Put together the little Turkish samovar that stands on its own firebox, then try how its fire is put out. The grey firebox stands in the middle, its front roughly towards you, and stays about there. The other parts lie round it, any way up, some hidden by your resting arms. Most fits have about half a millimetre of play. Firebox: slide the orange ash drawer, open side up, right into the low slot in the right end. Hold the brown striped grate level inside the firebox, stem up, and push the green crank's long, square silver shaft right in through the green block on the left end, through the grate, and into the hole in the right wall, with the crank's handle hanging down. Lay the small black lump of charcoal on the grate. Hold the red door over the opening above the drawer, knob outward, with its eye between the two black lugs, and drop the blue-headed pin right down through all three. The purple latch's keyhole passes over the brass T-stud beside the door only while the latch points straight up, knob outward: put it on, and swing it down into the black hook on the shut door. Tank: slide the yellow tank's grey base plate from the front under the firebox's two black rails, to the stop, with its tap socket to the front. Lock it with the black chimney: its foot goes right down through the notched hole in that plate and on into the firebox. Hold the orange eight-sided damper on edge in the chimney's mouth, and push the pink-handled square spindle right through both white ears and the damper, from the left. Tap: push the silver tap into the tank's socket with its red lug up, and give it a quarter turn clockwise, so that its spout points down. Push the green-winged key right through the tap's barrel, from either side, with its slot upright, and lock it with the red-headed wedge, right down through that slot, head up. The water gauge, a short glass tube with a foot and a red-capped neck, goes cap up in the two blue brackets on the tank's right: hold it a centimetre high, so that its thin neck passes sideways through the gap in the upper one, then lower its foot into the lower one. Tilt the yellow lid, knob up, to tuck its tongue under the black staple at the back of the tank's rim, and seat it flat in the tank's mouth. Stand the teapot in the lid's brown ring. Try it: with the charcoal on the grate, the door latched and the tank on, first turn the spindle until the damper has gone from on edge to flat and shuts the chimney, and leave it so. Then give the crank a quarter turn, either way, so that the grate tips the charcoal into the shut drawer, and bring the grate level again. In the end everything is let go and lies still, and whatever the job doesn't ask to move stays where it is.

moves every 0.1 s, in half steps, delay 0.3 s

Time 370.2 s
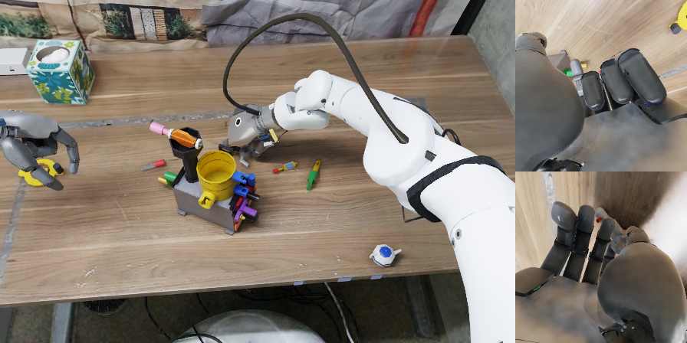C557 R496713402492598483412502548024e551605321 L415666354519591464518533593039e372609259

R500424506 L541506493517506487500
R502422500 L542502497521506487500
R502414500 L547506493521508485500
R500440504 L531506492511504491500e513536485
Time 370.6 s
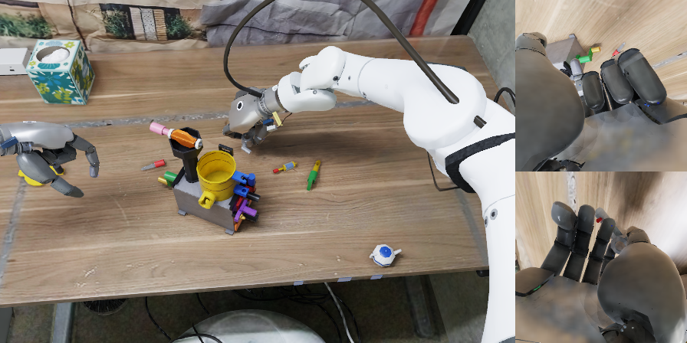C557 R497700403492598483412501548024e559593323 L423667352527593475526518595039e373614253

R498442498 L528504494511504491500e515540487
R499436486 L538500498517506487500
R497418486 L544504495519508485500
R496442494 L526504494511504491500
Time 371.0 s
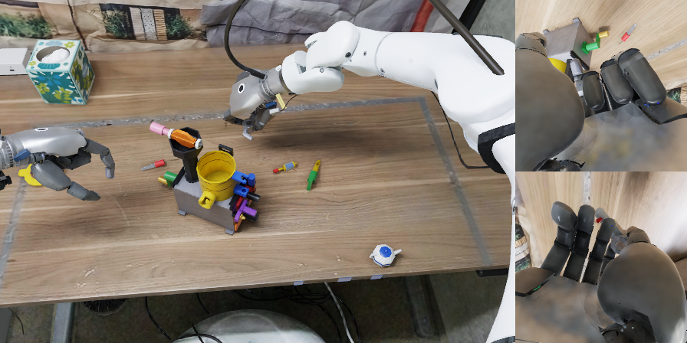C557 R498689403492598483412501548024e564584323 L429669351532593483530507595039e374619250

R495444488e531470490 L526504494513504491500
R496438476e539464484 L534502496519504489500
R490420473 L545506493519506485500
R489442485 L526504496511504491500
